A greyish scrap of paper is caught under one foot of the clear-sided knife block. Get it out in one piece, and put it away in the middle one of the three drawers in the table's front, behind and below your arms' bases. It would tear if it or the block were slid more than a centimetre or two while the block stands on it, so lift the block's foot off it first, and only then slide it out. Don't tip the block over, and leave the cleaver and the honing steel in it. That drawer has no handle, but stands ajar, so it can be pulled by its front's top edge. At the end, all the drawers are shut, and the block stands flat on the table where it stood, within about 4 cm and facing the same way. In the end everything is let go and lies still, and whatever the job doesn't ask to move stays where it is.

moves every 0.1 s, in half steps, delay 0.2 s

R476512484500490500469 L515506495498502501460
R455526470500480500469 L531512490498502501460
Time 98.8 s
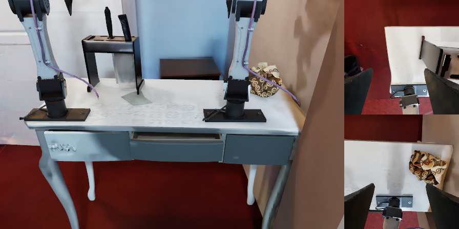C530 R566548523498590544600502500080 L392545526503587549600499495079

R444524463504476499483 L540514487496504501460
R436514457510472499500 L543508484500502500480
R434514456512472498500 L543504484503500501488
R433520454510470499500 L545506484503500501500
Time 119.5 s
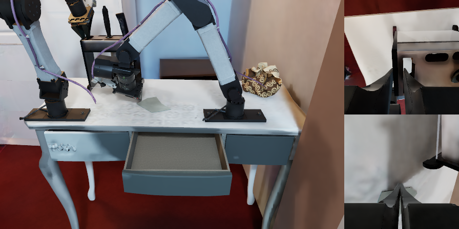C530 R468618483491579561526443578000 L417569518513591540599491488016

R527504454489502504500 L499508496
R523502459489502504500 L497508499
R515488466487502504500 L497506499
R512476473484502503500 L497508499
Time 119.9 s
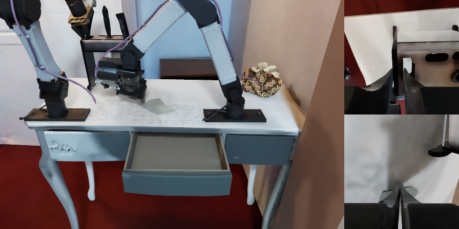C530 R472618480491579560526444578000 L417569518513591540599491488016

R520468477473500502540 L497508499
R524462484466500504540 L499508498
R534462483455498504540 L499508498
R549474483449494497540 L497508499
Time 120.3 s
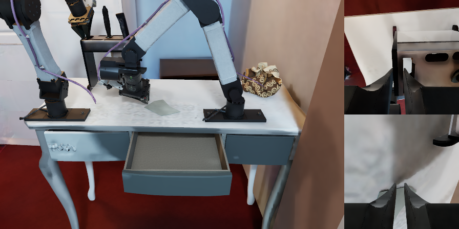C530 R475616478494585553525450583039 L417569518513591540599491488016

R535480485461492497540 L497508499
R528482483462490499523 L497508499
R528484483462490499506 L497508499
R529482487464492499500 L499506498
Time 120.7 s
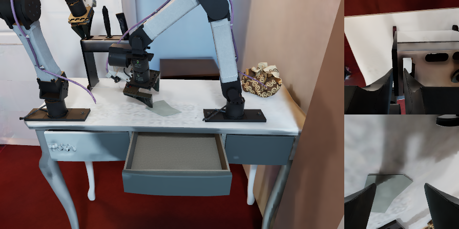C530 R483614477498595532523469593086 L417569518513591540599491488016

R522482489467492502500 L499508498
R517482486470492503500 L497506499
R515482487471492503500 L497506499
R513482488474492504500 L497506499
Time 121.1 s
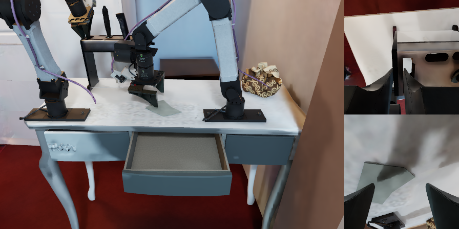C530 R488615477502598518521482596086 L417569518513591540599491488016

R507480489479494507500 L497506499
R508480491481494506500 L499508498
R510480491480494504500 L497508499
R506480492485494505500 L497506499
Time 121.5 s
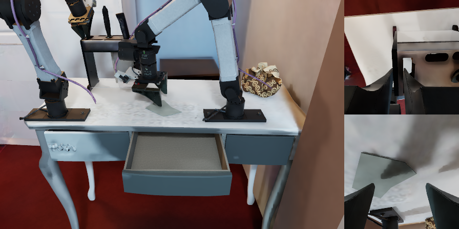C530 R491615477505600506519494598086 L417569518513591540599491488016

R498480492490496507500 L497508499
R492482494494496508500 L497506499
R492482494497498509500 L499506498
R492482496497498509500 L497506499
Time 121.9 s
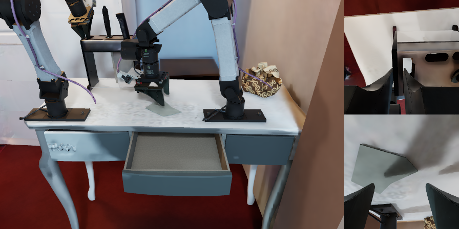C530 R492615477505600501518498598086 L417569518513591540599491488016

R492482496498500507500 L497506499
R493482498498500507500 L497506499
R496486499 L499506498
R494490500 L497506499
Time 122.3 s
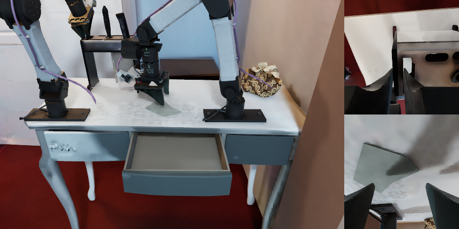C530 R492613476503600499517500598086 L417569518513591540599491488016

R494494502 L497506499
R496498501 L497508499
R496498501 L497506499
R496498501 L497506499
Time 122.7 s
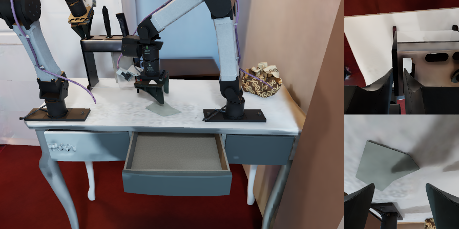C530 R492612476502600499517500598086 L417569518513591540599491488016

R496498501 L497506499
R496498501 L497506499
R496498501 L497506499
L497506499
L497506499
L497506499
L497506499
R504502486502514499500 L499508498
R508502472502526499500 L501508497
R512504458502540499500 L503508497497500505490
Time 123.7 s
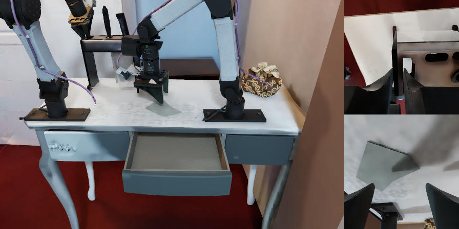C530 R491612476501600499520500598086 L417569518513591540599491488016

R519508448499548498500 L505508496497500505490
R526516448499554496500 L508508498496500508490
R523522453499558496500 L508508498497498509490
R518526459499556496500 L508506498499498509490
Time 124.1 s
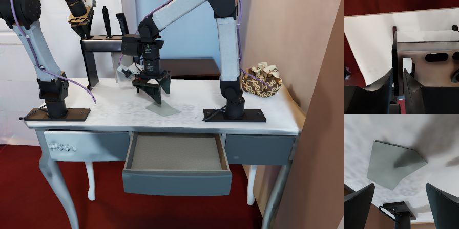C530 R492611471501600500537500593086 L417569518513591540599491488016

R518528463499556496500 L506506498499498509490
R518524469499546496500 L503506501499498509490
R518520476499536496500 L503504501499498509490
R513516481501522497500 L501504502499498511490
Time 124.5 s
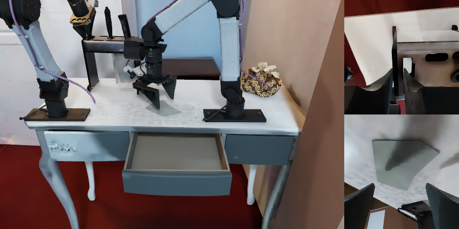C530 R493614466501600499561500579086 L418569518511591540599494487016

R512516486501514497500 L501502504501498510490
R513522488501508497500 L504500505501498510490
R513528489 L504498505502498512490
R515524489 L504498505501498510490
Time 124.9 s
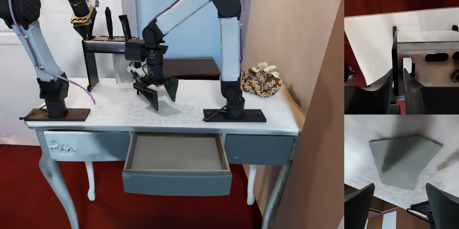C530 R493614465500600500566500575086 L418569518510591541599495487016

R518526490498502494500 L504498505502500508490
R518530490498500494500 L504498507502500508490
R520534490498500494500 L502498508502500508490
R522534489500500492500 L502498506502500508490
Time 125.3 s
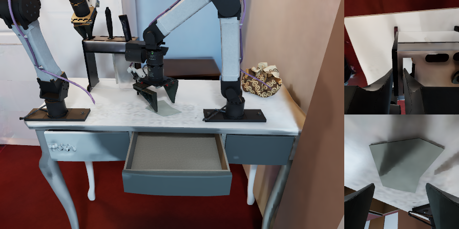C530 R492616465499600500567501574086 L418569518507591541599497488016

R522534491499500490500 L502496506
R520530491500500492500 L504496505
R522530489499500490500 L504496505
R524528488499500490500 L503498503
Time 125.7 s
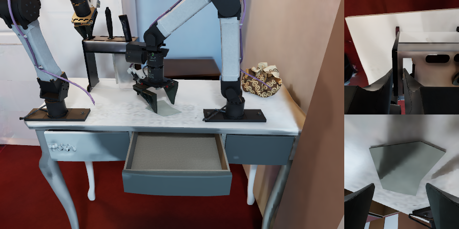C530 R492617465498600500567501574086 L418570518505591541599500489015

R524528488499500490500 L503498503
R524528488499500490500 L503498503
R522526489499500490500 L503498503
R517520493498502492500 L503498503
R510512497 L503498503
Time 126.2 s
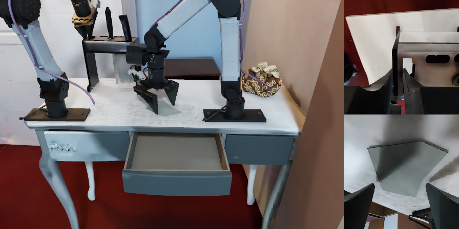C530 R494619464500600500566500575086 L418570518504591541599500489015

R508508498 L501498504
R508508498
R508508498
R508508498
R508508498
R508508500
R508508498
R508508500
R508508500
R508508500
R508508500
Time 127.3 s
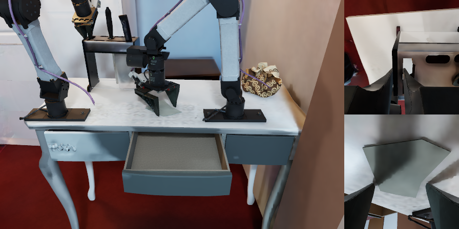C530 R494619464501600500567500575086 L418570518504591541599500489015

R508508498
R508508498501502496474 L498498501500500500514
R508508500501502496474 L498498501500500500512
R506508498499500496484 L496496501499500498510
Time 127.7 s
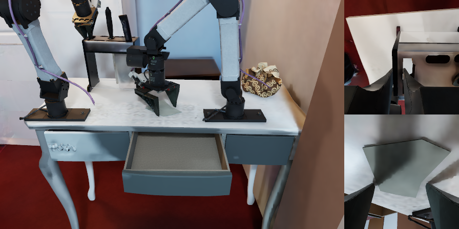C530 R494619464501600499567500575076 L418570518504591541599501488016

R506508498499500496492 L496490499503496495500
R506508498499500496492 L497478499503494495500
R506508500499500496492 L496470499503492495500
R506502498 L496458499503492495500
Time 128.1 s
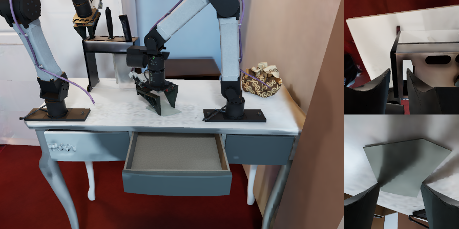C530 R494619464501600499567500574069 L419570519505592540599502484027

R506498498 L496454501503492495500
R506488498 L486450502505490496500
R506480498 L477448505505488496500
R506466492499496498490 L456444507507486496500
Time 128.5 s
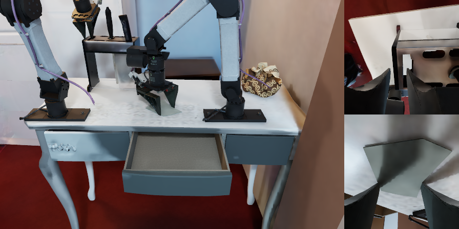C530 R494619464501600499567500574069 L419564519505591540599502484027

R500452487501492502490 L437444513509484495500
R490450488502492508490 L437454512509486495524
R477450495504494513490 L448464508509490495524
R471454501503496516490 L461474502505492494514
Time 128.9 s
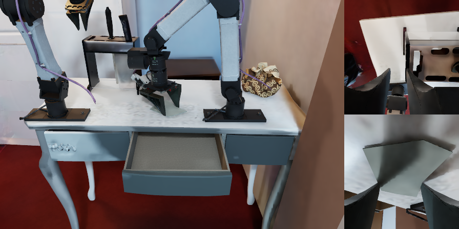C530 R499618461508600498565496576069 L411557521503590544599502489036

R473458502502496514490 L468480499505492494500
R473458502502496514490 L473480500505492494500
R473460502502496514490 L481482500505492494500
R472462505503496516490 L481482500505490494500
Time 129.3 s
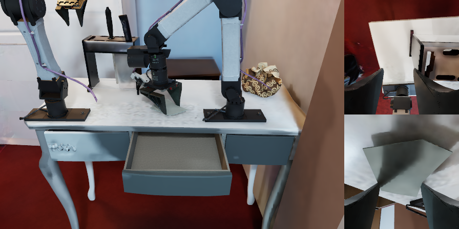C530 R499616461508600498564496577069 L405554522503589546599501490050

R472464505503496516490 L480484498503490495500
R474466504502496514490 L477484499503490495500
R474466504502498514490 L477484499503490497500
R474466504502498514490 L482486497503490497500
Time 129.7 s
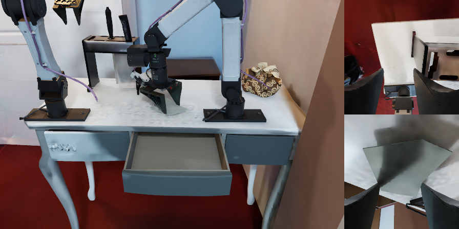C530 R499615460507600498564497577069 L403553523503589546600501490050

R478472505504498511490 L488488495503490495500
R488484502502498506490 L492488494503490495500
R496494501 L492488494503490495500
L492488494503490495500
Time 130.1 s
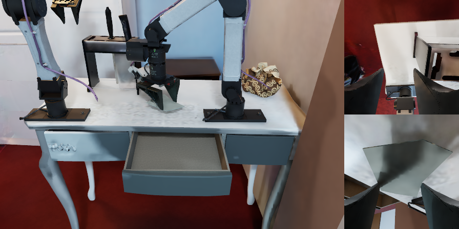C530 R496611461502600499564500577069 L402553523503588547600502490050

L492490494503490495500
L496490495503492495500
L498492494501494496500
L501494496
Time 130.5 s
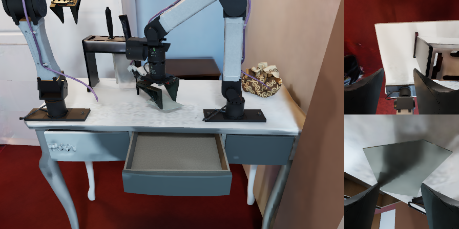C530 R496611461502600499564500577069 L401552523503588547600501492050

L499496498
hold
hold
hold
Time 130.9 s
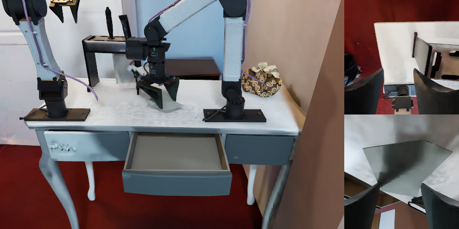C530 R495611461501600499563500577069 L401552523503588547600499494050

hold
R506504471500488500490
R511506442500474500490
R514508439500474500490
R524510436499472498490
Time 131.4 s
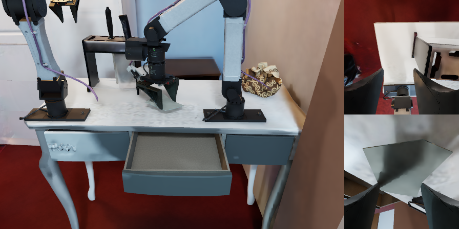C530 R495611456501600499556500583069 L401552522503588547600499494050

R530512430501472497490
R530514430501472497490
R530514428499472498490
R527516426499472498490
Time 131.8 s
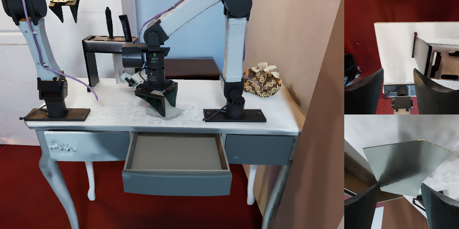C530 R497611445502600500540500592069 L401552522503588547600499494050

R526516431499474498490
R528518428501474497490
R527520426501474497490
R525520431501476497490
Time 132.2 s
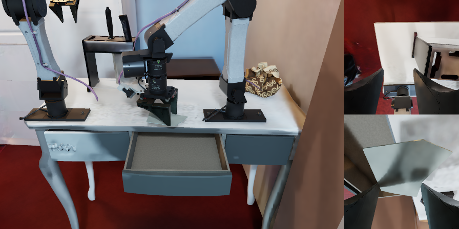C530 R500611431501600500519500598069 L401552522503588547600499494050

R523530432503476495490
R520536429501476497490
R512530446502484499490
R512546465500494500490
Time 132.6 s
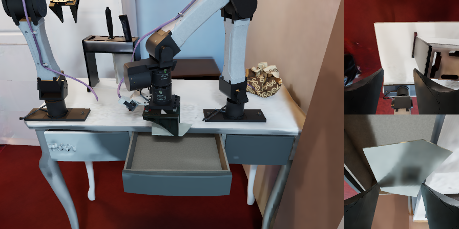C530 R504615419502600501501499600069 L401552522503588547600499494050

R511566476500500500490
R521566487
R538578507509504489490
R529580512506506492490
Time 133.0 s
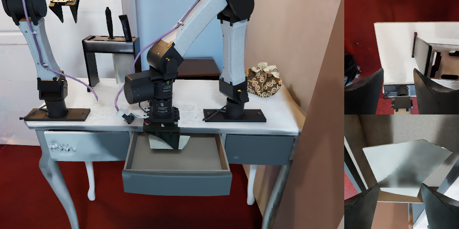C530 R503620413498600498496502600069 L401552522503588547600499494050

R527580512506506492490
R531560518507506489490
R528550516507504489490
R525548513506504492490
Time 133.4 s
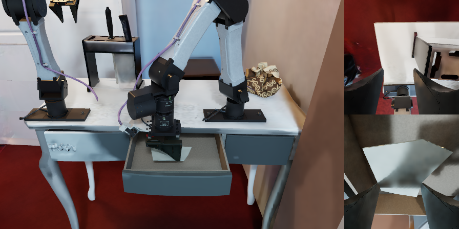C530 R504630413499600499497501600069 L401552522503588547600499494050

R525552513506504492490
R528548516506504492490
R528542516506504492490
R528532514506504492490
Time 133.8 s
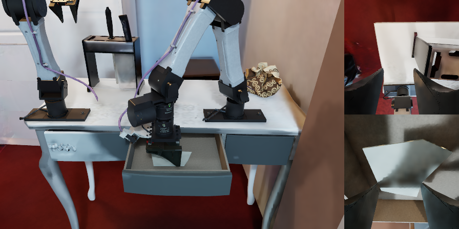C530 R503635413499600499497501600069 L401552522503588547600499494050

R528532514506504492490
R526534515504504492490
R526538515504504492490
R528534516506504492490
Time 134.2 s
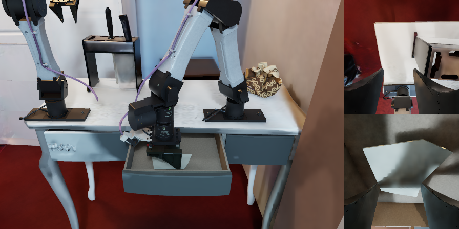C530 R503636413499600499497501600069 L401552522503588547600499494050

R529530518506504492519
R528526516506504492519
R528524516506504492514
R526522517506504492500
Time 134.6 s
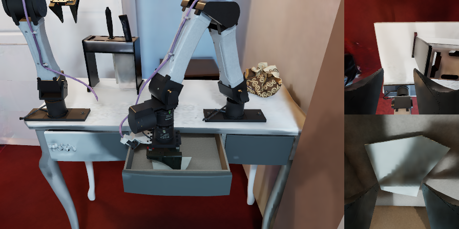C530 R504638413499600499497501600086 L401552522503588547600499494050

R526520515505504494500
R526520515505504494500
R523516512505504494500
R513510507
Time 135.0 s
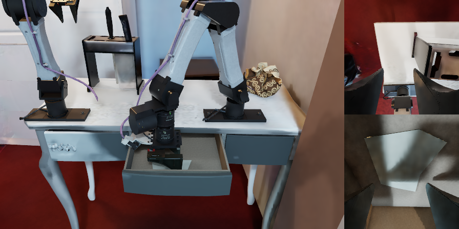C530 R506640414501600500498500600086 L401552522503588547600499494050

R503504503
hold
hold
hold
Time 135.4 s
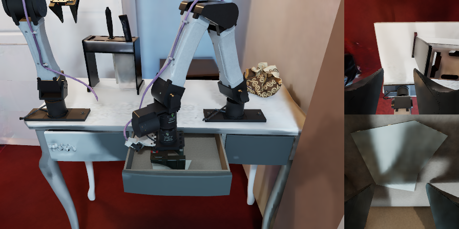C530 R507641415502600501499499600086 L401552522503588547600499494050

R499478498
R499454498
R493420479505498503460
R474390451506496511460
R453388410514494523460
R449400390521494527460
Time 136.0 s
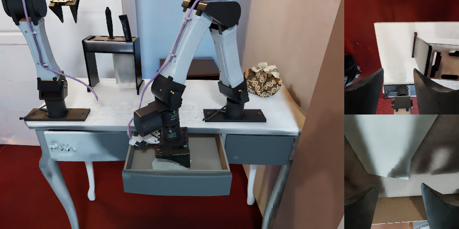C530 R511631414508599510496490599043 L401552522503588547600499494050

R457434390525496526461
R467472401527500521481
R475490414529502518500
R476490438518502517500
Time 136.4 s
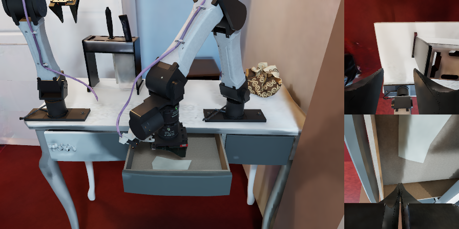C530 R507622398499597523490477597000 L401552522503588547600499494050

R477494434514502519500
R480494429517500515500
R481502418519498515500
R485526433519498513500
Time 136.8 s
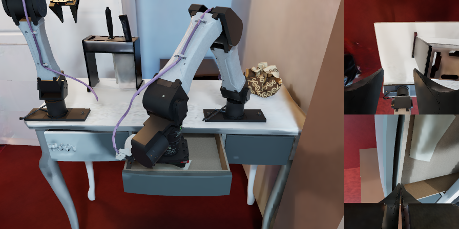C530 R506622386493593537490462592000 L401552522503588547600499494050

R483544453516500512500
R485544492512502511500
R488534521509502508500
R489512552504502507500
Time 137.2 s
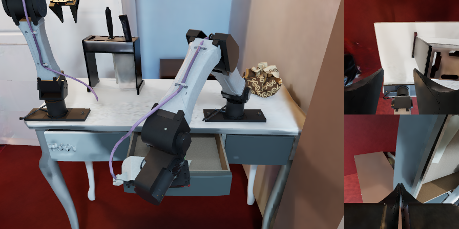C530 R505630380490588546490453588000 L401552522503588547600499494050

R492498576
R490478562
R482462569
R480468577
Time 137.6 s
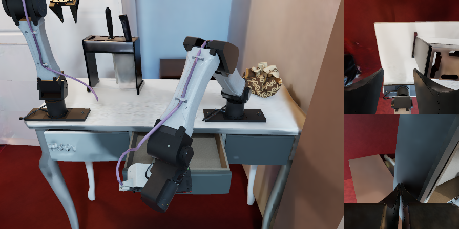C530 R507635388490587547492452587000 L401552522503588547600499494050

R483470585501494502500
R482470598504494501500
R484470602505492503500
R484470595505492503500
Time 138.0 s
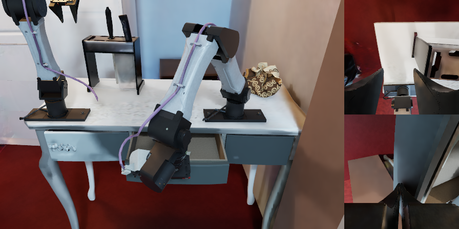C530 R507635401491589545494454589000 L401552522503588547600499494050

R482470598505490503500
R482472598505490503500
R484474595505490503500
R483474600508490504500
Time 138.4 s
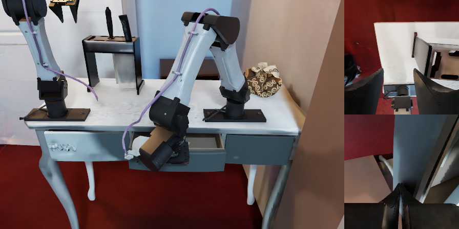C530 R507634412491589544494456589000 L401552522503588547600499494050

R484474602508490504500
R483474587508490504500
R485474578509490503500
R484478570509490503500
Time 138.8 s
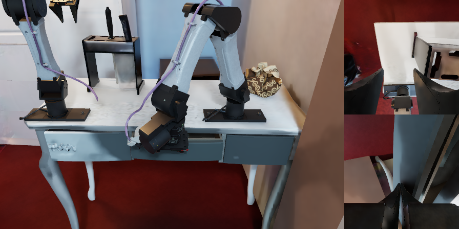C530 R507633426491590544494456590000 L401552522503588547600499494050

R486480561508490504500
R484478557508490504500
R487478544508492504500
R485480532508492504500
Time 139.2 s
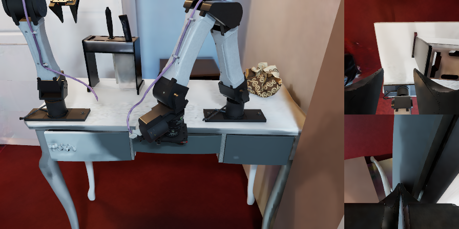C530 R507633433491589544493456589000 L401552522503588547600499494050

R486480528508492504500
R486480528508494504500
R486476515508494506500
R486472502510494505500
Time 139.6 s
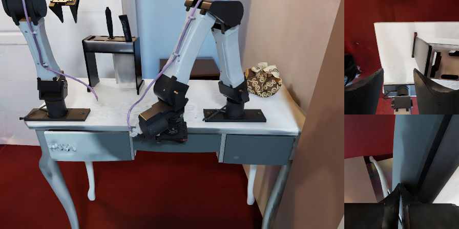C530 R507633433491590542492457590000 L401552522503588547600499494050

R486454483510494505500
R485438465508496506500
R481418453505498509500
R476404443497502511500
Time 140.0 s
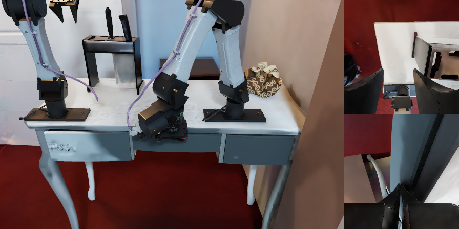C530 R508627433493587549488451586000 L401552522503588547600499494050

R474398443490504516540
R474398451486504517540
R480418462488504514540
R483436467489504512540
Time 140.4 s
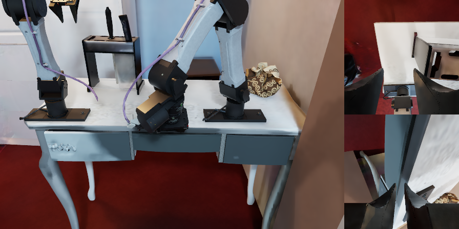C530 R506614429492586551488449585039 L401552522503588547600499494050

R487460473490502509540
R490472474490502507523
R490478476490502507506
R490480476490502507500
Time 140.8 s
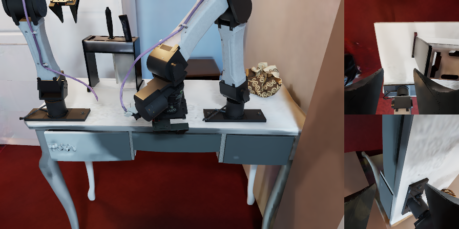C530 R505608428491586550489449585086 L401552522503588547600499494050

R491480478490502507500
R491480478490502507500
R494484481491502505500
R498492488492502502500
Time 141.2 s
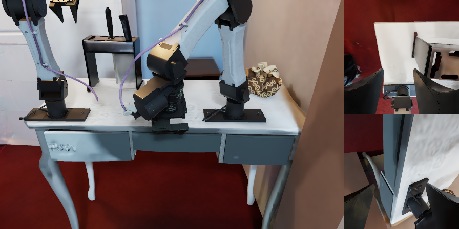C530 R504607426489587549490450586086 L401552522503588547600499494050

R502498493
R503500497
hold
hold
